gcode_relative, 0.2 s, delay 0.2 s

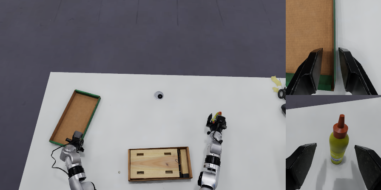R 444 -329 75, 84 -32 -44, -36 -93 -1, 57. L 332 385 37, 57 -1 -82, -27 -95 -18, 24. Camera 42 37 1137, 45 2 -89, 1 -100 -2

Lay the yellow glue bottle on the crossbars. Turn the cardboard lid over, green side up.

T1 G91 G1 X0.0 Y-0.3 Z-0.4 A0.0 B0.2 C-0.1 S52.4
T2 G91 G1 X-0.3 Y-0.3 Z-0.4 A0.0 B0.0 C0.0 S20.6
